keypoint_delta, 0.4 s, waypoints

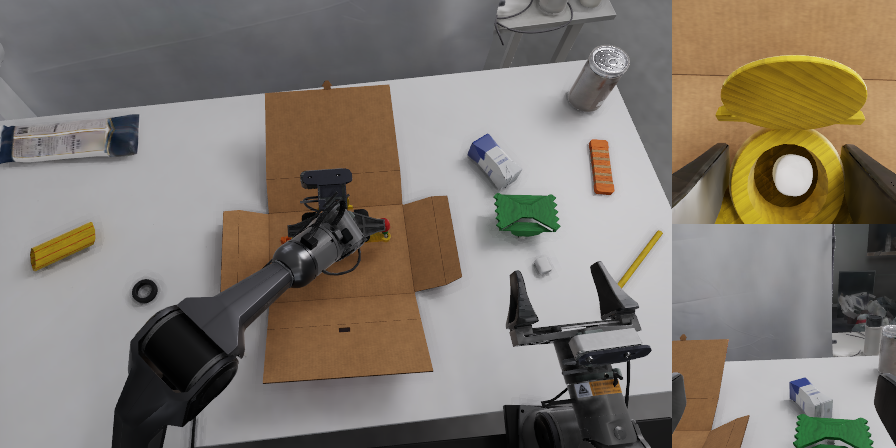R 277 642 225, -12 -4 99, 99 6 12, 105. L -23 817 387, -3 88 47, 100 0 6, 58. Camera 875, -3 90 43, 100 3 0

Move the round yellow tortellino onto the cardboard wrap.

R500500500 L500513500459501498541501503
